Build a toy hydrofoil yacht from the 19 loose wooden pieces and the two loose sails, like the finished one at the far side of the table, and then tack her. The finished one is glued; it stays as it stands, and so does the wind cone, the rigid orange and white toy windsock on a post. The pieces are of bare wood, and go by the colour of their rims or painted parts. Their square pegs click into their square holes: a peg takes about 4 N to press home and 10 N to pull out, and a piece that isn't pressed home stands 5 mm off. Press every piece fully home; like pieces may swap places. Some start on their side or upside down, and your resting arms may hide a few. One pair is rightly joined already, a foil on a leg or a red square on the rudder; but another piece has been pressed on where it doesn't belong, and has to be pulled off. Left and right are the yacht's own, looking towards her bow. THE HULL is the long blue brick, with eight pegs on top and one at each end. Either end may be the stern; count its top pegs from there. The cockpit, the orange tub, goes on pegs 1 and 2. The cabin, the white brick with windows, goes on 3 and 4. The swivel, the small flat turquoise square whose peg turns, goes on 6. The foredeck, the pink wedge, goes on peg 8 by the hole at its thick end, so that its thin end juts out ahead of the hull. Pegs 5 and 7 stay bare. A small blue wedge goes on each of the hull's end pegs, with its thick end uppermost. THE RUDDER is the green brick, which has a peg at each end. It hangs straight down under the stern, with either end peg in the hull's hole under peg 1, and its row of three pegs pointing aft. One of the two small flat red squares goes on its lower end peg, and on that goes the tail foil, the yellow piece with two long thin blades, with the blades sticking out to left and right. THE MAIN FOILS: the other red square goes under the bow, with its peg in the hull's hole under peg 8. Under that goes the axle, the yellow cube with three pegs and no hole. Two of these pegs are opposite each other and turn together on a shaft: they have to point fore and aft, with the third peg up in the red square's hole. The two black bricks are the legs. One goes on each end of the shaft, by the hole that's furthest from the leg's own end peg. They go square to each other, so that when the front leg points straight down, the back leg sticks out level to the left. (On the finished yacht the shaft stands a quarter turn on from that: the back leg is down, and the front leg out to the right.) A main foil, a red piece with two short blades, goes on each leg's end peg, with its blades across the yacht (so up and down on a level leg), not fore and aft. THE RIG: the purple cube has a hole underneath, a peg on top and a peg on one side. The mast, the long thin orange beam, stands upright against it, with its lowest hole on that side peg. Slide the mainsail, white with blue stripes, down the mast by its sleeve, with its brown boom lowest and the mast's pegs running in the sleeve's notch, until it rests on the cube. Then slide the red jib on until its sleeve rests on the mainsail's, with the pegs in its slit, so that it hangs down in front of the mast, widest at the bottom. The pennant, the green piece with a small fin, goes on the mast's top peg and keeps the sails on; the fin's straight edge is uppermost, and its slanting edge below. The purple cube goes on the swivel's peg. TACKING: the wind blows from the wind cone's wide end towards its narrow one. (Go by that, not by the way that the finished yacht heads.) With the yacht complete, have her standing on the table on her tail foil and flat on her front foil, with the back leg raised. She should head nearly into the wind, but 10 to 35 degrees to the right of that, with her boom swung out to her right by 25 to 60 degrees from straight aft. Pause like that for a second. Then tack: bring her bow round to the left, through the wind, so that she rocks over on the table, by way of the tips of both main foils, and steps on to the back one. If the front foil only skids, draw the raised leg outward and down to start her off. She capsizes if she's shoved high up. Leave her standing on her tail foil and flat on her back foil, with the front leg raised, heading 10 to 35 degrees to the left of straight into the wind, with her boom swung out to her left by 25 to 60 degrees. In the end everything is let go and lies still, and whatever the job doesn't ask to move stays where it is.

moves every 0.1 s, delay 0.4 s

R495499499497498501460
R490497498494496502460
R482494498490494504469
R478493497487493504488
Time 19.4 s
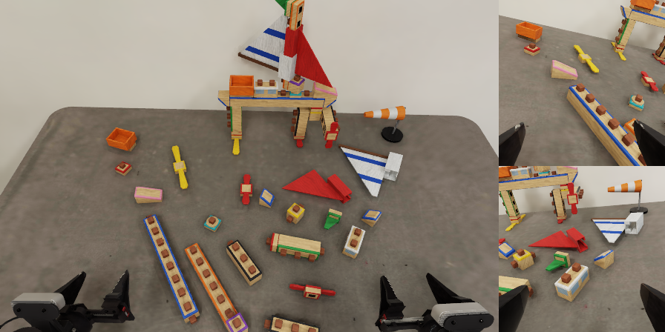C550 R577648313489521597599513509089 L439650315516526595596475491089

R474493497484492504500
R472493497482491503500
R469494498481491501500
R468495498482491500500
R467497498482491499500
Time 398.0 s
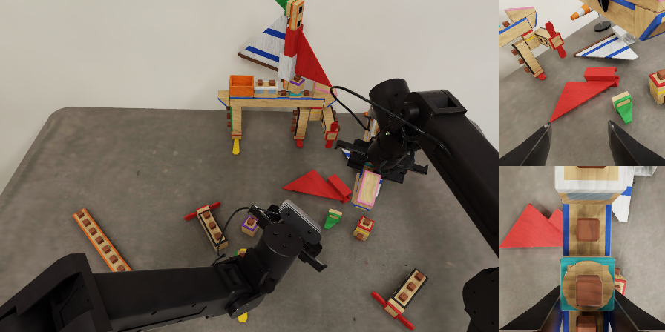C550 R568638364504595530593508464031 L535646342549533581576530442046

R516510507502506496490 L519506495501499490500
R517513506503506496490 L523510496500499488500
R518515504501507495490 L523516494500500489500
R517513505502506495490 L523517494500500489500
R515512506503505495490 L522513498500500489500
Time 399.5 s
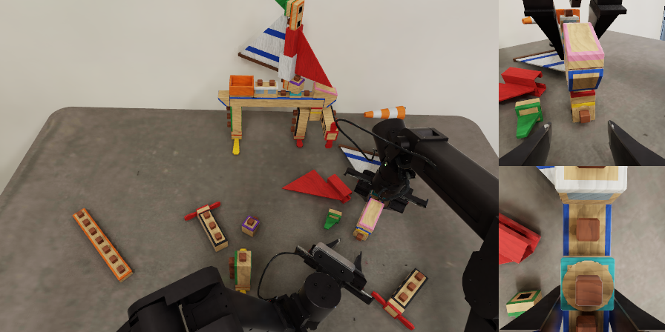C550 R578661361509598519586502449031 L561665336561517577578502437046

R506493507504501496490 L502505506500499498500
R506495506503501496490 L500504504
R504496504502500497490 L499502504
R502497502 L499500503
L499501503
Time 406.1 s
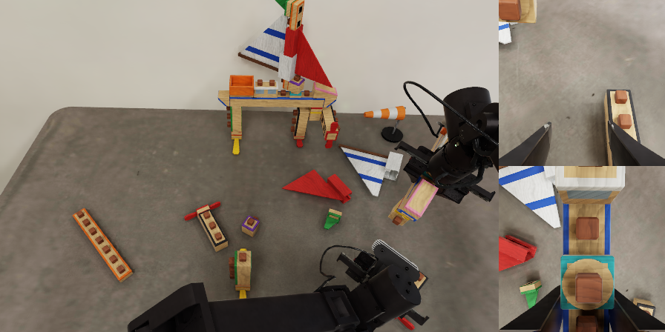C550 R592628350508594534577516438031 L578660319559557557569500428046

R504477479504503504490 L506515488495502506500
R503478479504503504490 L508515493496501505500
R502481482504502504490 L507514495497501504500
R501485486504502503490 L502509496498501503500
R500489488503501503490 L500503497
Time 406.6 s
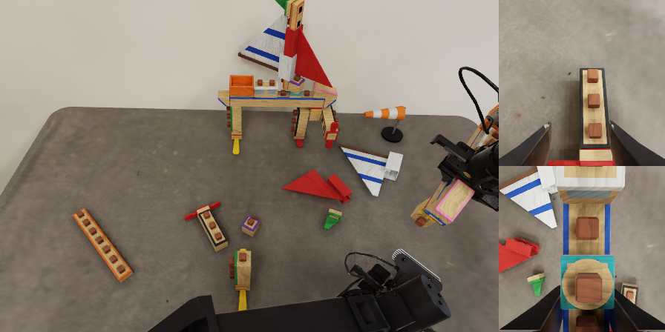C550 R596615340506591540572523435031 L582663311554568550567501426046

R500489489503501502490 L501501498
R499491491503501502490 L501500498
R498492494503501502490 L501500498
R499494495502500502490 L501501498
R499495496502500502490 L501501498
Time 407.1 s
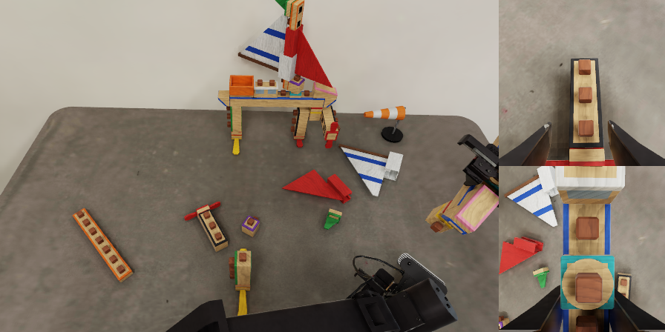C550 R597608331506589545569529433031 L583667311552571548567501426046

R499494496 L500502498
R498493496502500502490
R498495497
R498497499
R498498501
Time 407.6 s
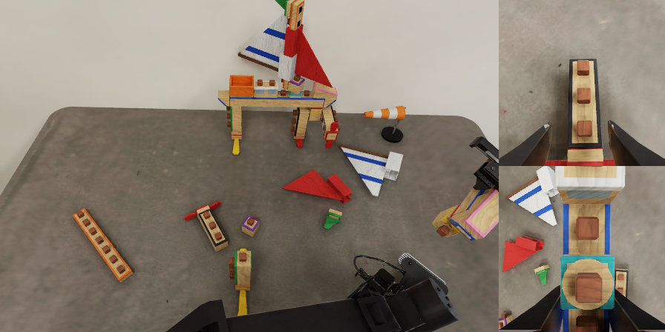C550 R598605328506588546567531433031 L583667310552571548567501426046

R498498502
R499498502
R499499502
hold
hold
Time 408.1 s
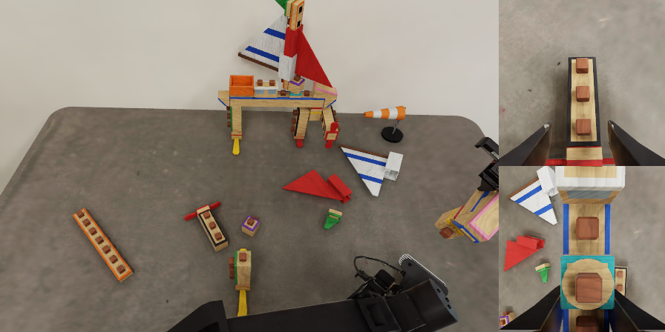C550 R597604327505589546567532433031 L583667310552571548567501426046

hold
hold
hold
hold
hold
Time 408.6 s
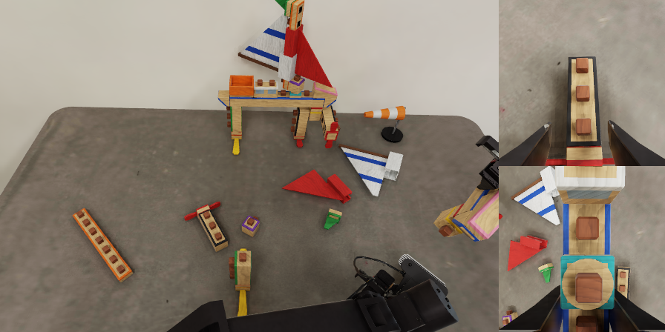C550 R597604328504588547567533433031 L583667310552571548567501426046

L505504504
L509509507
L510515509
L508517508
L506513509499499501500
L505510508
L504508506
L502509505
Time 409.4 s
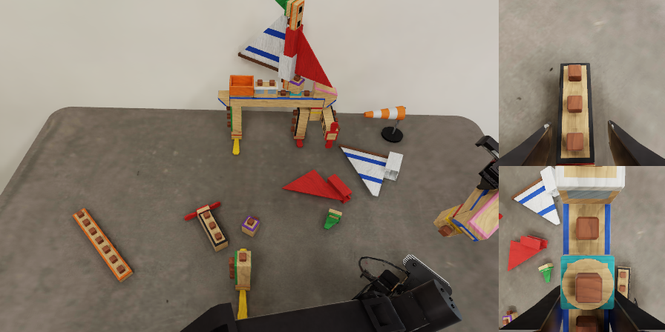C550 R597604328504588547567533433031 L587671312553570547567500426046

L501508505
L502508505
L502508506
L501508505
L500506503500500501460
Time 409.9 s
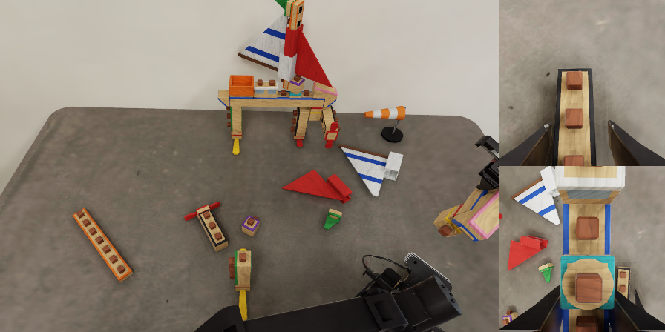C550 R597604328504588547567533433031 L590674314553571547567499426046

L499503502501500501460
L499502501501501501468
L499502502501501501470
L499502501500500501470
L499502502500500501470
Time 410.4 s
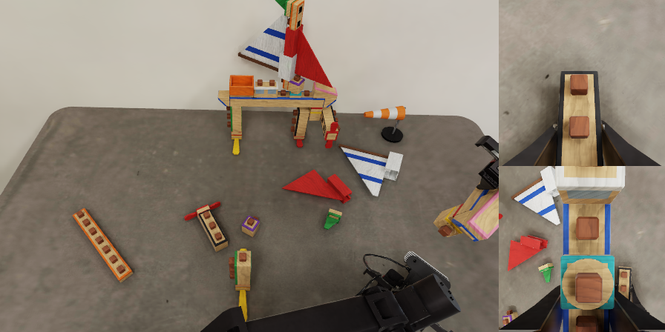C550 R597604328504588547567533433031 L591676315553571547567499426031

L499502502
L499501501
L499501501
L499501501
L499501501
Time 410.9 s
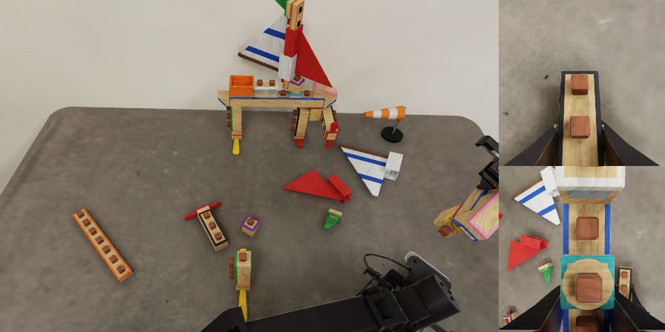C550 R597604328504588547567533433031 L591676315553571547567500426031

L499501501
L499501501
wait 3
R497503508503497501490 L499490500
R494506516505494502490 L498479499500501501490
R490509524507491503490 L493469491499505502490
R488509527508489503490 L489464483497510502490
R490508524507490502490 L490466481497511500490
